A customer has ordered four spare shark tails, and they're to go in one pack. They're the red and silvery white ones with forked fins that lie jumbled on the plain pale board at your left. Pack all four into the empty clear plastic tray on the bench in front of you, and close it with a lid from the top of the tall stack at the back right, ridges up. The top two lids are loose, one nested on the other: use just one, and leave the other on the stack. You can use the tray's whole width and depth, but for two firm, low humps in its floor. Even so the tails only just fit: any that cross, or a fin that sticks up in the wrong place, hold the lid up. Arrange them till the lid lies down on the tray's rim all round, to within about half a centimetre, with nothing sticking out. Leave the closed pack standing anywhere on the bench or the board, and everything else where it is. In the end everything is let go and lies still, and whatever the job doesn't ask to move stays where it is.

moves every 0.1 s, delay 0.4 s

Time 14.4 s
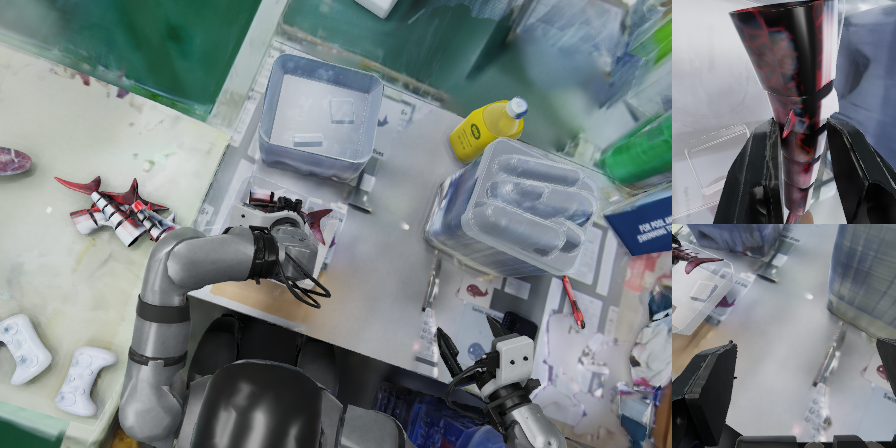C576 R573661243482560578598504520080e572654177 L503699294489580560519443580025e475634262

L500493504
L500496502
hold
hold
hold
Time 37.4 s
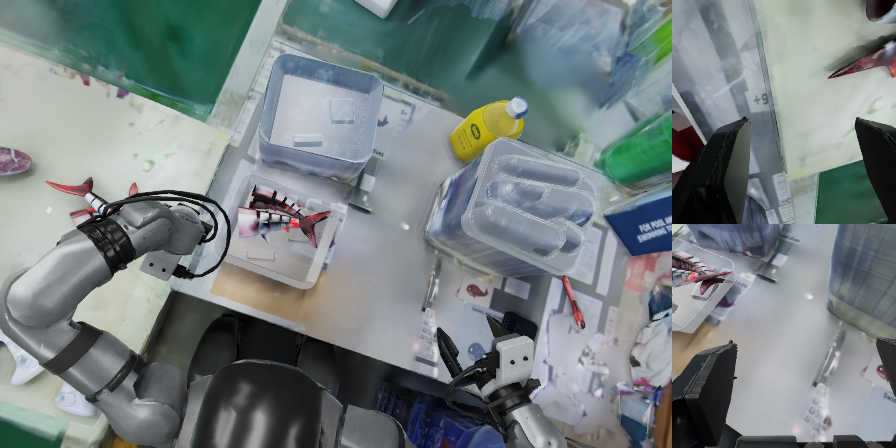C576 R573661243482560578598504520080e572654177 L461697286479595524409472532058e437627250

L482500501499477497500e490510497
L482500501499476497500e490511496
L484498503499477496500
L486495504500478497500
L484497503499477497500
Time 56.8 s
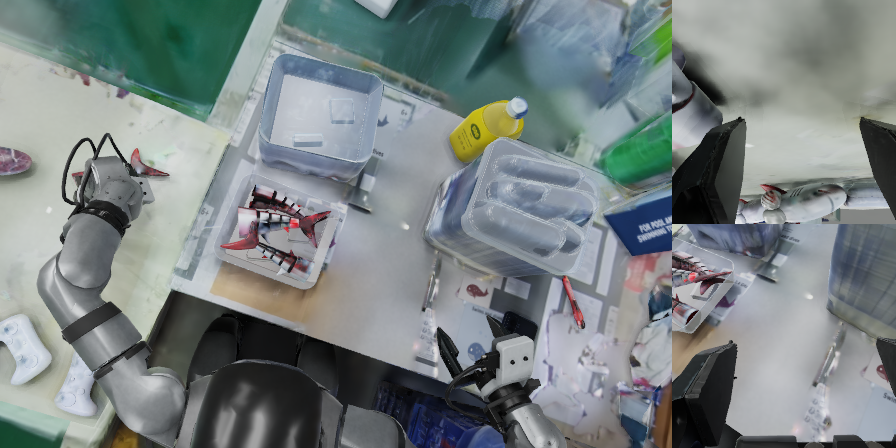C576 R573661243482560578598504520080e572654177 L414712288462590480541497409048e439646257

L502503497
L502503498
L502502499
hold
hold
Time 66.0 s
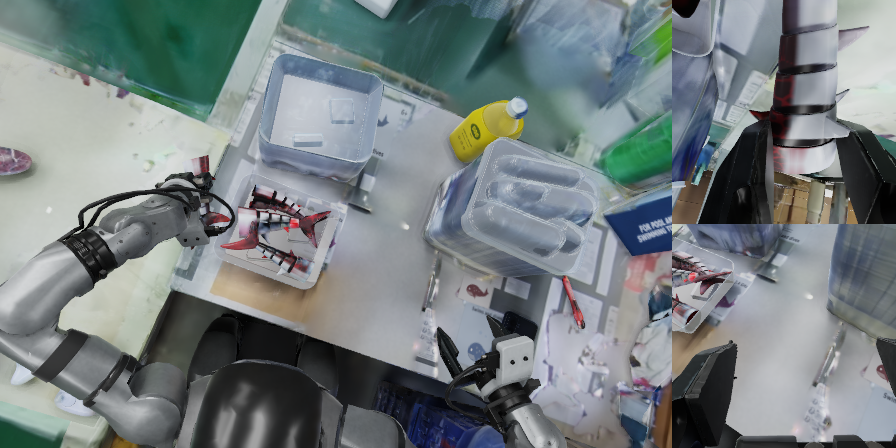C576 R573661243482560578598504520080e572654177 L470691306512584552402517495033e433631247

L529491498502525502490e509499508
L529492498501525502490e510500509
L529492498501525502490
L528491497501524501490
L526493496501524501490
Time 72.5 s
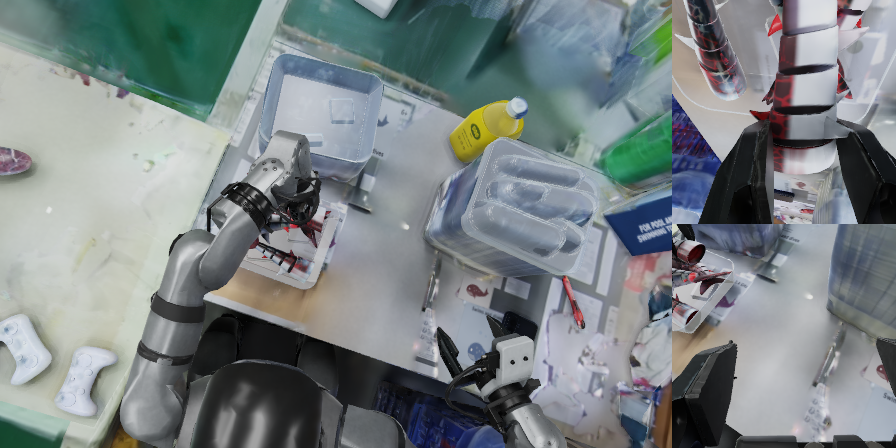C576 R573661243482560578598504520080e572654177 L515691287521595477534515593033e479639262

L500510500
L500510499
L501508499
L501507499
L501506499
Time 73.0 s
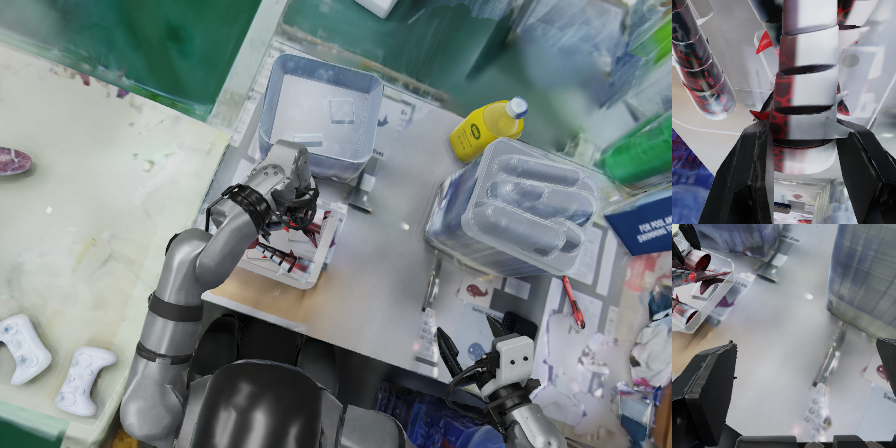C576 R573661243482560578598504520080e572654177 L515697287520596480534513593033e478639263

L501506499
L501506500
L501505500500500500514
L501502500500500500511
L501500500500500500509
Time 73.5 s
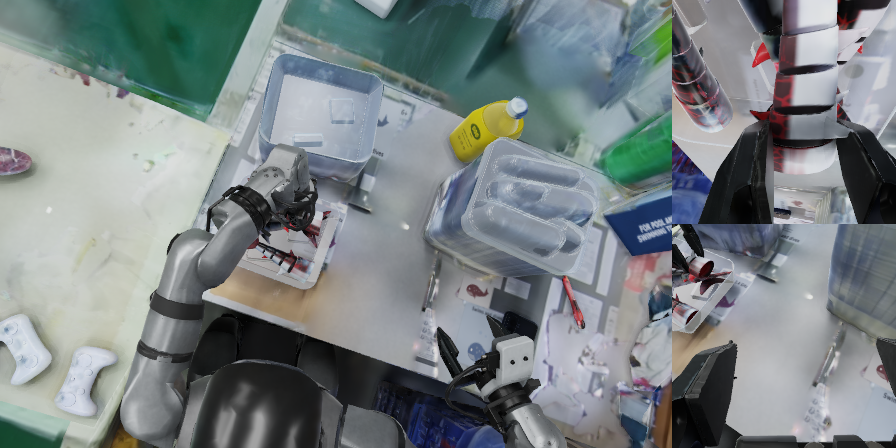C576 R573661243482560578598504520080e572654177 L515700286520596480534513593033e478641263

hold
hold
hold
hold
hold
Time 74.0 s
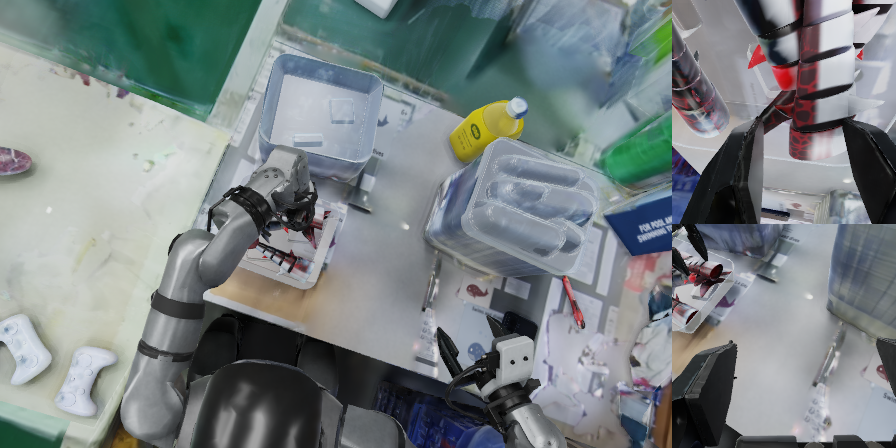C576 R573661243482560578598504520080e573654177 L515701287520596480534513593044e478642263

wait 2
R508493511505500501500 L498492501
R516486522510500501500 L496484503
R522483529513501502500 L496478505
R522482530513501502500 L497479503500496499500
R521480531513500502500 L499482500500492498500
R520479531513499502500 L500485496498489497500
R519479531513499502500 L502488492496488496507
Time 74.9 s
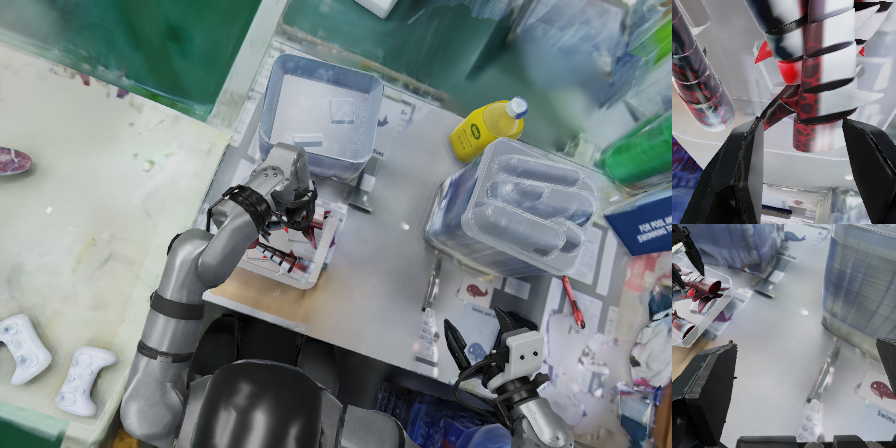C576 R577657249481552583598504521080e574654181 L514697287520596478534514593044e478640263

R518479531513498501500 L500491490496486496507
R517478531513498501500 L500492489496486496500
R518481532511499500500 L497492487496486495507
R519484533510500500500 L494491486496486495507
R520486532508500500500 L491490485496486494500
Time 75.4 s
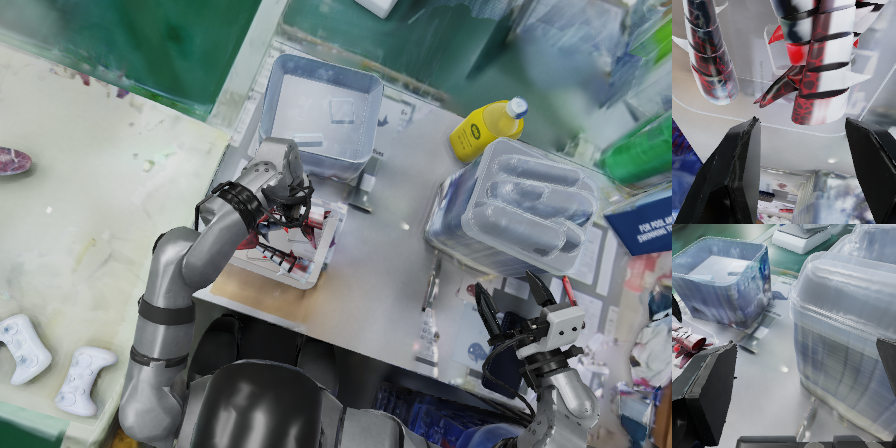C576 R586648263478533592597503522080e578653189 L513691286525595481519514597050e473633262

R523496530503505500500 L484489482495487493510
R524505529498509500500 L476488480494487492509
R521509525496510500500 L477489480495489493505
R512505514498506500500 L474491482495491494511
R504503505 L471492484494491494511
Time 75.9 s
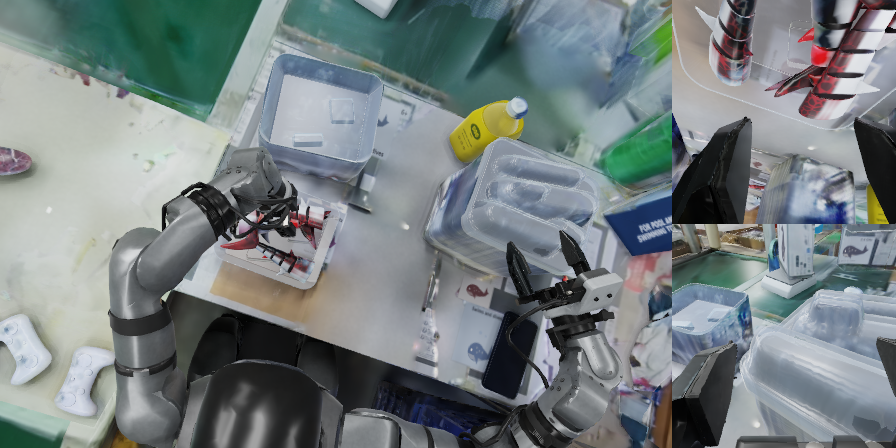C576 R595641278480520596598501521080e581649199 L508687283536592484497518598061e462627259

R499497502e499494499 L466492487494491494505
R497494502e499493499 L477495489495495496500
R496492502 L476495492495495497500
R495489502503498499500 L471493495493493496500
R496491502 L466490497493491496500
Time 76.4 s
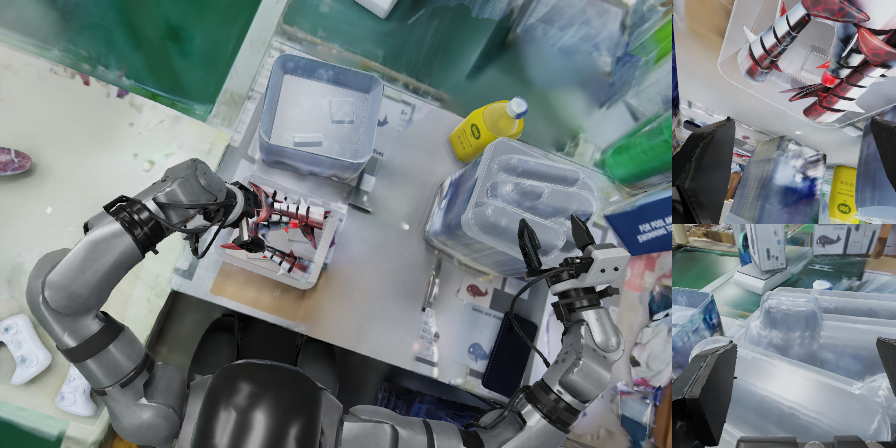C576 R601646283489525596599502511080e581645204 L494681278549586487480526594076e445624252

R497494501 L476494497495494498500
R499498500 L480493500495495499500e489507494
L483493501495496499500e492507497
L484491503497496500500
L489491502498498500500
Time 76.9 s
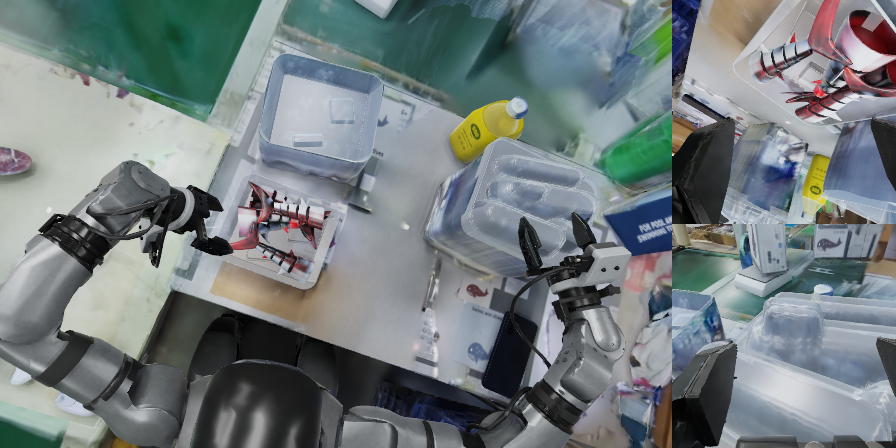C576 R601643284488523597599501512080e581644204 L481677276556582486470535589076e435626246

L491493502498498500500
L492494501498498499500
L494495501
L495496501499499500500
L496496501498499500500
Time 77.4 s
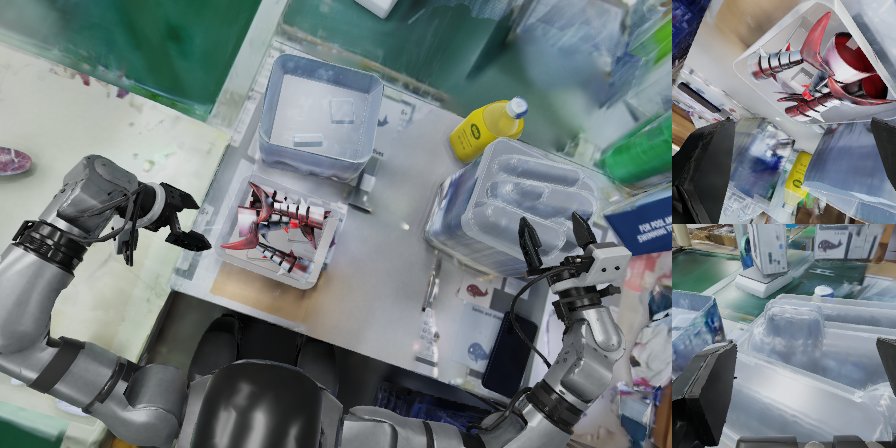C576 R601644284488524596599501512080e581643204 L474675277557581485464541584076e432627244

L496496500
L496497500
L499498500
hold
L502499500
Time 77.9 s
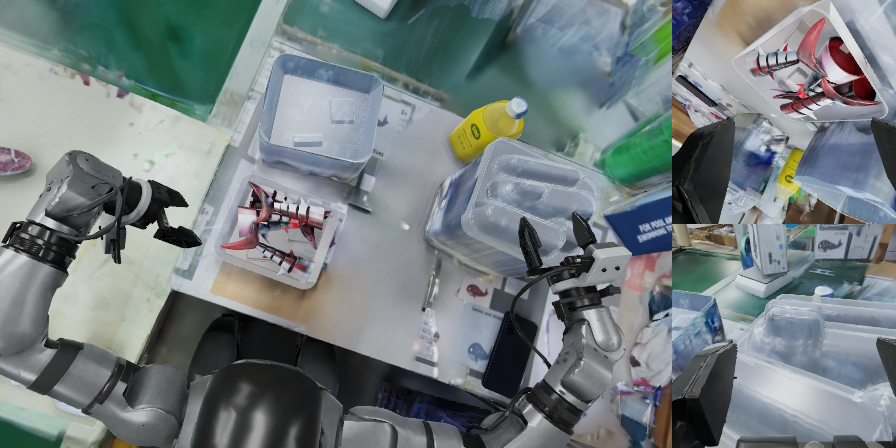C576 R601644284488524596599501512080e581643204 L470673278558580485461544581076e432628243

L502499500
L503499500
L503499500
L502499500
hold
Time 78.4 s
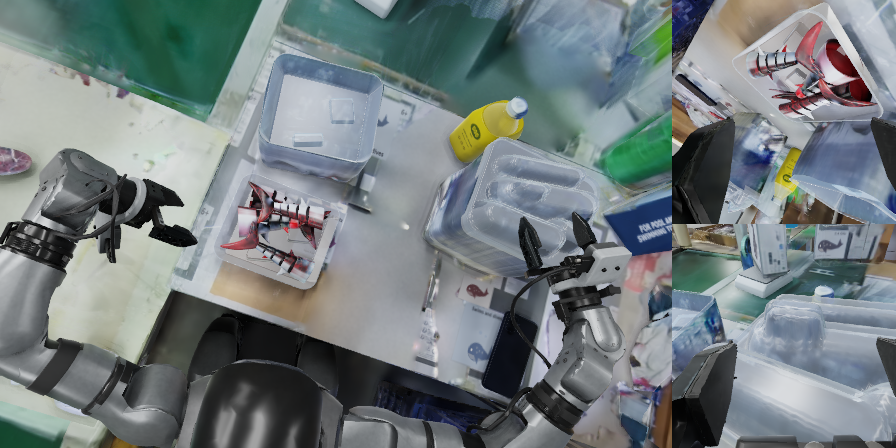C576 R601644284488524596599501512080e581643204 L469673278558580485461544581076e432627243

hold
hold
hold
R497502508496498499500
R494505516492497498500
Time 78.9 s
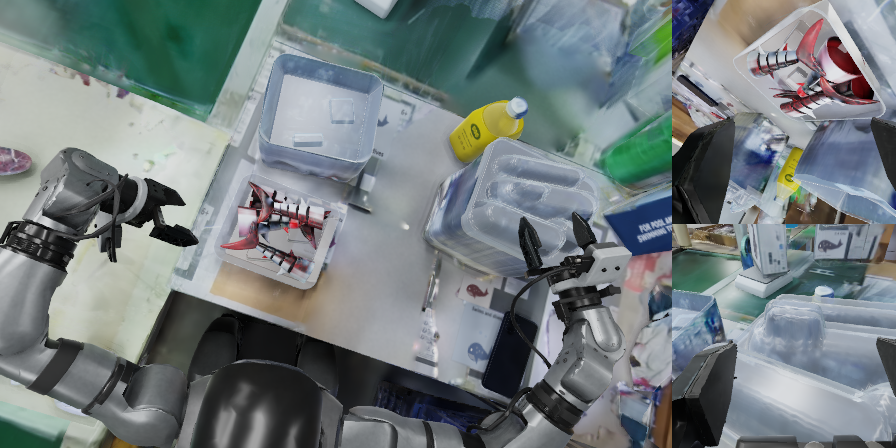C576 R601644284488524596599501512080e581643205 L470672278558580485462543582076e432627243

R496512518489497498500
R502526514486499499500
R505531510486501499500
R504528508489502500500
R502519507493501500500
R500513508496501500500
R500511508
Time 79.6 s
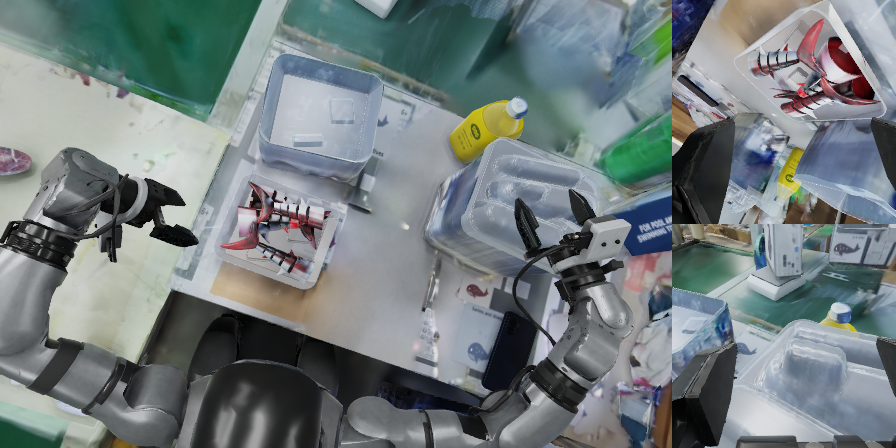C576 R597642291483530594598498518080e580640212 L470672278558580485462544582076e432627243

R499510506
R499507507
R499507507
R499507506
R499507504498500500460
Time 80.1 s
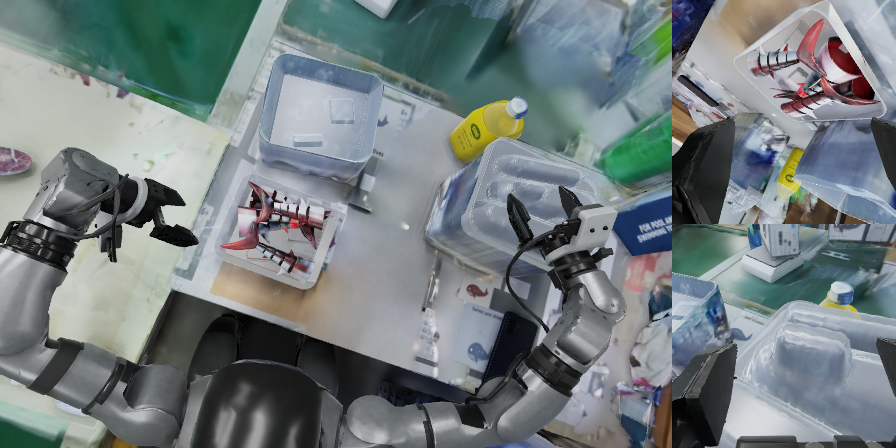C576 R597646294484534593598498518080e580641216 L470672278558580485462544582076e432627243

R499506503499499500460
R498505502499499501460
R497505502499499500460
R497505502498499500460
R498505502498499500460
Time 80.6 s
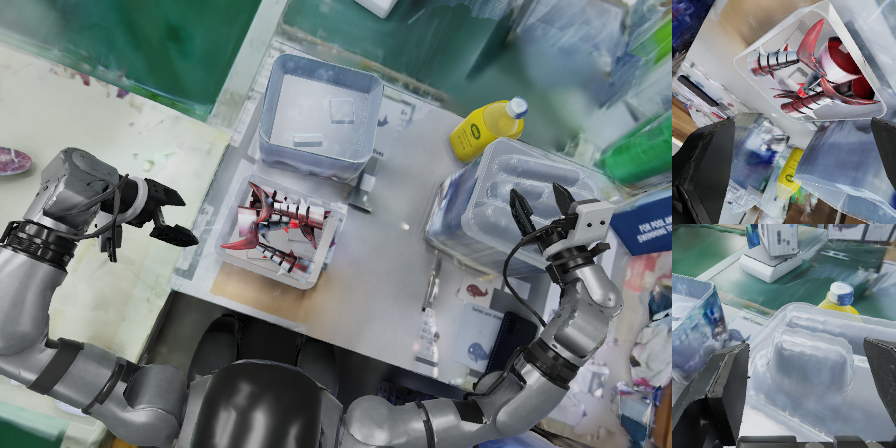C576 R597646295485534593599498517052e580642218 L470672278558580485462544582076e432627243

R498505501
R498505501
R498504501
R498504500
R498504500
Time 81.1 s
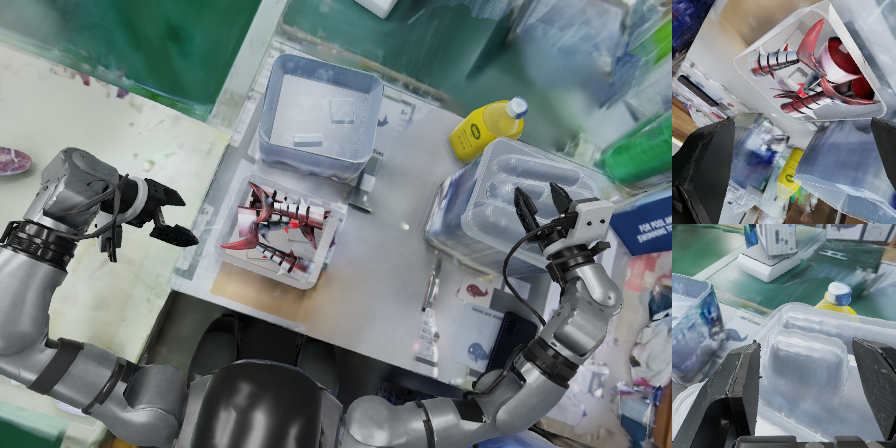C576 R597646296485535593599497517052e580642218 L470672278558580485462544582076e432627243

R498503500
R498503500
R499503500
R499503500
R499503500
R499503500
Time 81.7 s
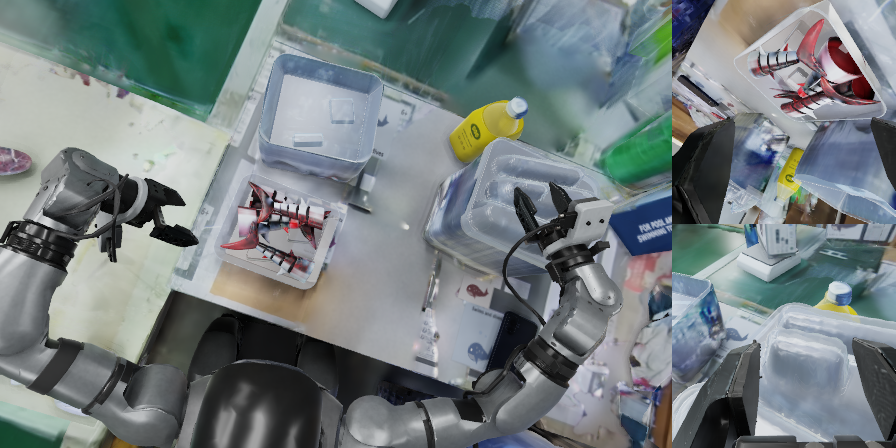C576 R597647296485535593598497517052e579641219 L470672278558580485462544582076e432627243

R499503500
R499503500
R499502500
R499503500
R499496500
R500489500
R500476500503500501490
R500464500507500501490
R500457500509500500490
R502457499508501500490
R491469500505500495490
R480480501502499490490
R467483503502497487490
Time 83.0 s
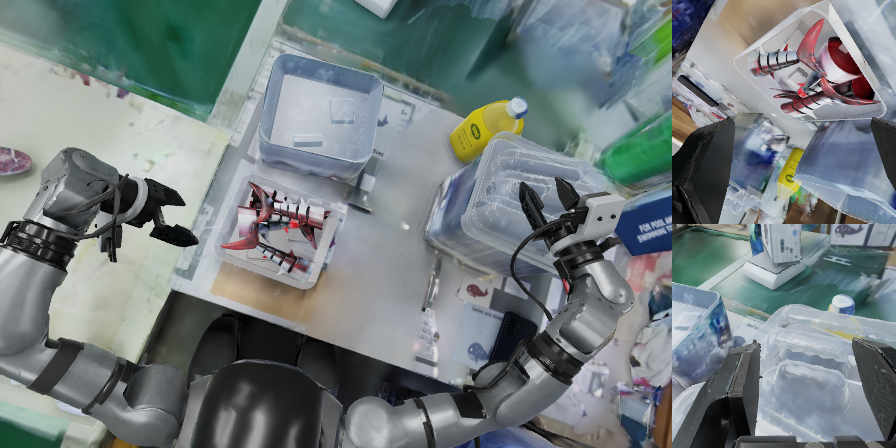C576 R595637297481531593598500520052e578639221 L470672278558580485462544582076e432627243

R476479501505498491490
R475480498505497493490
R472480497506496494490
R464479496506495493490
R474481496506497495490
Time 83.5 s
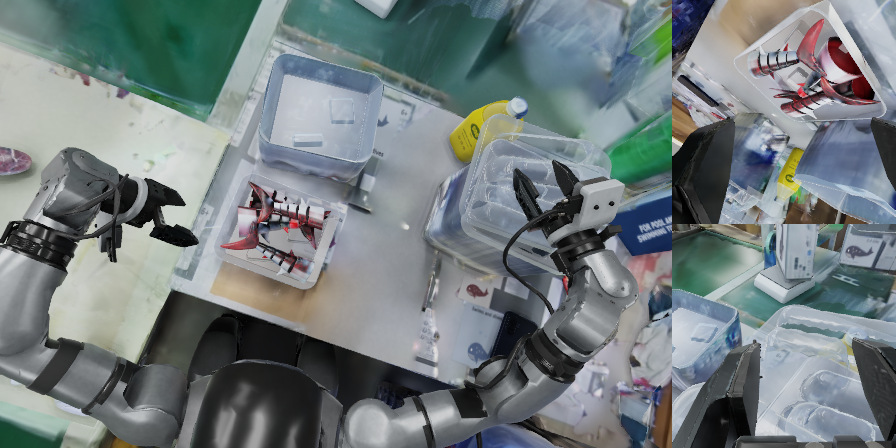C576 R585631299479532592596490525052e577636222 L470672278558580485462544582076e432627243

R474482494506496496490
R471484493507495497490
R464484491507494498490
R474483493507496499490
R473486492507495499490e501507504
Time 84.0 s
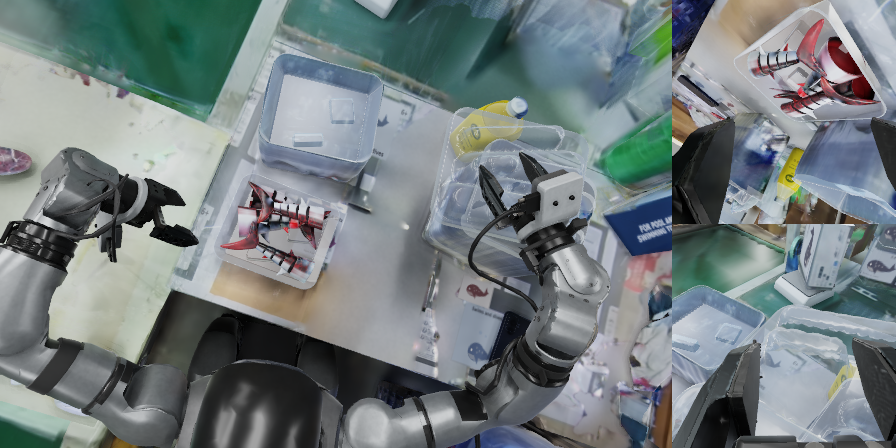C576 R571628298474532591593483533052e578637221 L470672278558580485462544582076e432627243

R470491491507494500490e501511505
R464491488508493500490
R475486490508496500490
R475491491507496501490
R473497491507496502490
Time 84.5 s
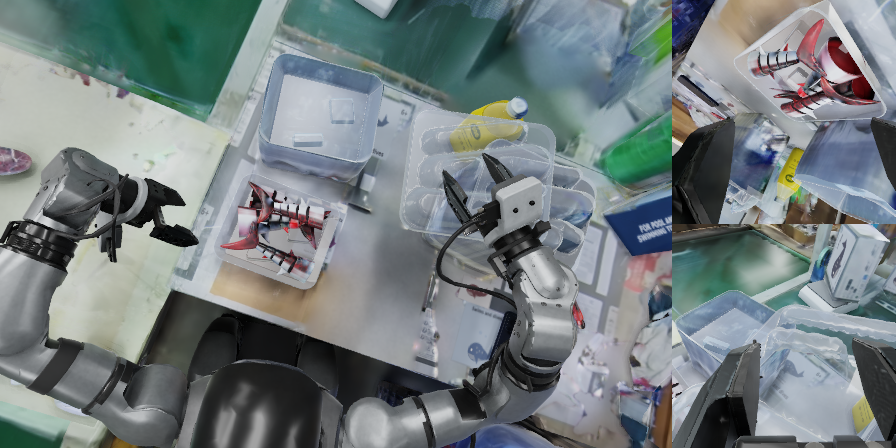C576 R556630295464531588588482543052e578640222 L470672278558580485462544582076e432627243

R466501489507494502490
R477495491507496501490
R479497492506498502490
R477503494505499503490
R470509492505497503490
